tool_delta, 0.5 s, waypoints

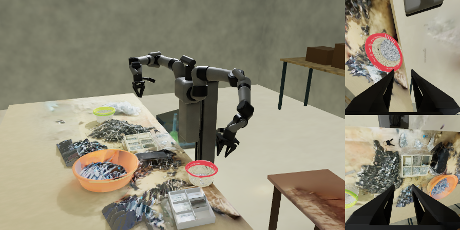R -212 557 1889, 9 98 -20, 31 -22 -93, 40. L 242 692 1333, -28 96 -4, 95 28 16, 39. Base. Camera 834, 0 34 94, 100 0 0

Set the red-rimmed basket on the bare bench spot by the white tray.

R500500500500500500501 L500499497501500500501
